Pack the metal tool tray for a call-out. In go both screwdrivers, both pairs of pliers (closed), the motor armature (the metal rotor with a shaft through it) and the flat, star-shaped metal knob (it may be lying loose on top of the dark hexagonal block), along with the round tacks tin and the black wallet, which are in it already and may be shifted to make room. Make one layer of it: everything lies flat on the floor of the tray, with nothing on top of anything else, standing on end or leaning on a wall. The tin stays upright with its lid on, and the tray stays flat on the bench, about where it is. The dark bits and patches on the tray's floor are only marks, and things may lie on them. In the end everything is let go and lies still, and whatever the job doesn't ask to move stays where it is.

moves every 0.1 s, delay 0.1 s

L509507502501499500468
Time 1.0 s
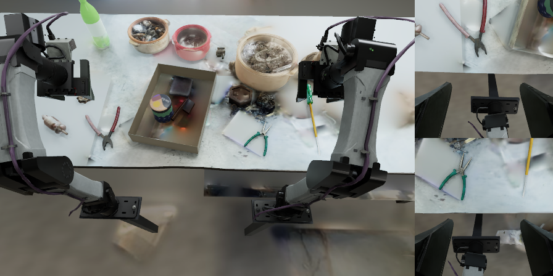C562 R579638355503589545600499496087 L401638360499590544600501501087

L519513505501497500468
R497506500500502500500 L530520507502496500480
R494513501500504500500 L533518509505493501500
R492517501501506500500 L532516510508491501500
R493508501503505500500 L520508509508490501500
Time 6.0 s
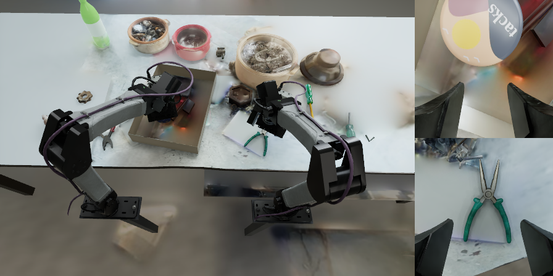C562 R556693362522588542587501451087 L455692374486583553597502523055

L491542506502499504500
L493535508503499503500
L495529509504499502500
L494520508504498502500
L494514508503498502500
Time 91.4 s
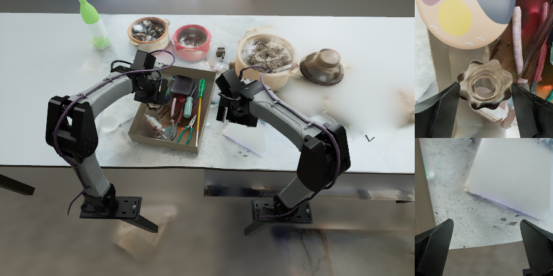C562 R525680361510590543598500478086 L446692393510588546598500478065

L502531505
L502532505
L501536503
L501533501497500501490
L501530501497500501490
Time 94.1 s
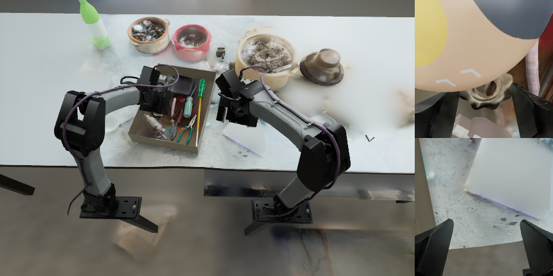C562 R525680361510590543598500478086 L447708394510588547598501478065

L499501500500500500509
L500501500500500500508
hold
L499501498
L499501498
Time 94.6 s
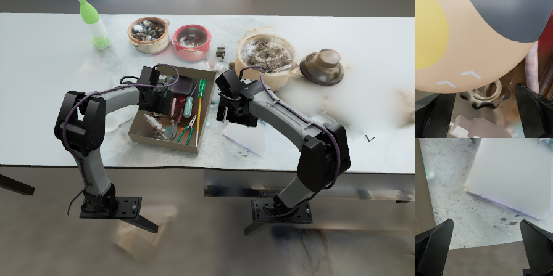C562 R525680361510590543598500478086 L447708394510588547598500478074

L499490498
L499479498
L498457498
L497435498
L488420496
L478416490499500500500
L465435483496500501512
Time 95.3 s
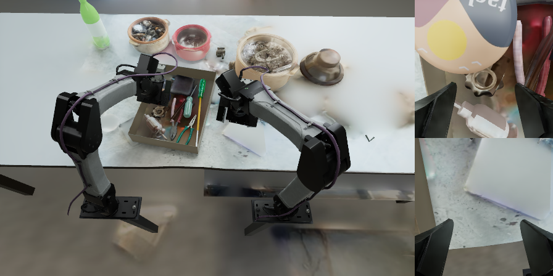C562 R525680361510590543598500478086 L447689398511586550598500479074

L456455479493501502512
L454470475492502502508
L456477476493504501500
L457476479496505500500
L458474481498505499500
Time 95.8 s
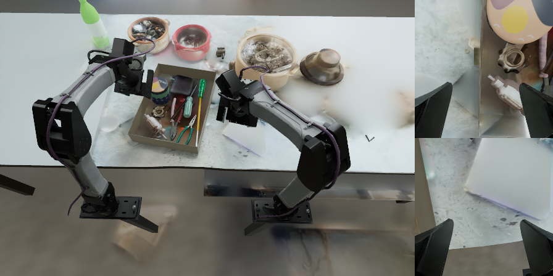C562 R525680361510590543598500478086 L428680395506589546599502483085

L458476482499505499500
L459478482498506499500
L460480482498506499500
L460481482498506498500
L461479484500506498500
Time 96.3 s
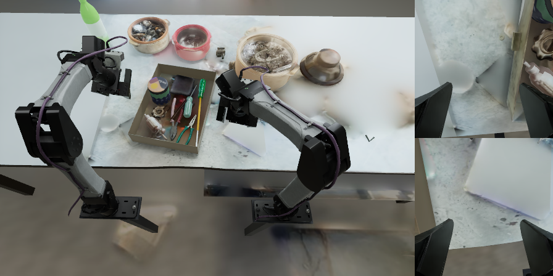C562 R525680361510590543598500478086 L411678393505590544599502484085

L465478485500507498500
L477479487500507499500
L489489492500507498500
L497499495500506498500
L499505497499505497500
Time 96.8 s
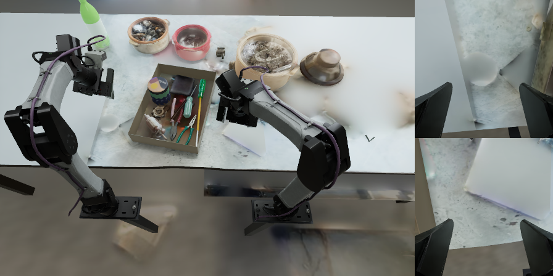C562 R525680361510590543598500478086 L398675391506589544598502483085

L498509499499504498500
L498511500499504498500
L498513501499503498500
L498513501499503497500
L498512501499503497500
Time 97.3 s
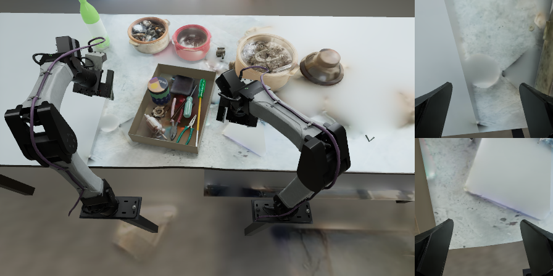C562 R525680361510590543598500478086 L397678392506589544598502481085

L498511502499503497500
L498510501499503498500
L500508500499503498500
L500506499499502498500
L501504498499502498500
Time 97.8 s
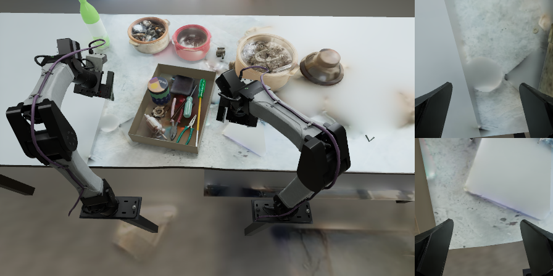C562 R525680361510590543598500478086 L396680393507589544598502481085

L501504497499502498500
L501504497499502498500
L501504497499502497500
L501504497499502498500
L501503497499502498500
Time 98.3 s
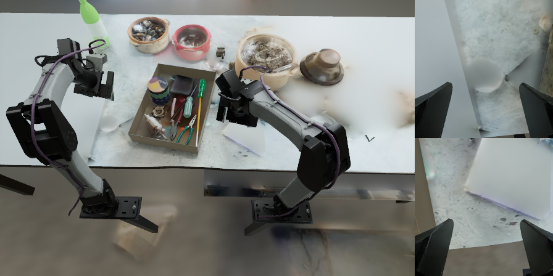C562 R525680361510590543598500478086 L396680393507589544598502481085

L501503497499502498500
L501503497499502498500
L501503497499502498500
L501503496499502498500
L501503496498502498500
L501503496498502498500
L501502496499502498500
L501502496499502498500
L501502496499502498500
L501503496499502498500
L501502496499502498500
L501502497499502498500
L501501498499502498500
L501500498
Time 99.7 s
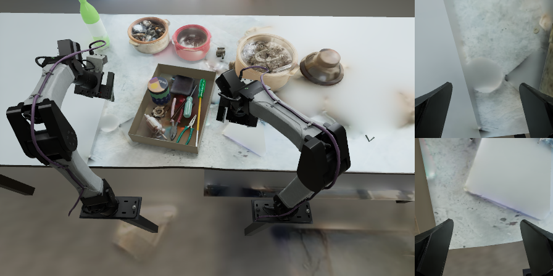C562 R526680361510590543598500478086 L396681393507590544598502480085

L501500498
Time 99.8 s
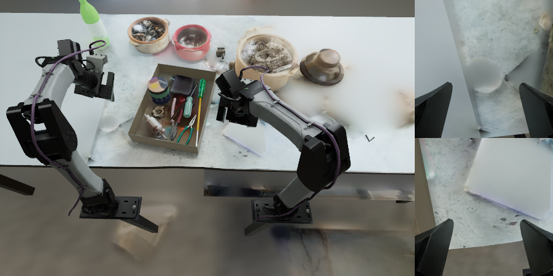C562 R526680361510590543598500478086 L396681393507589544598502480085

done
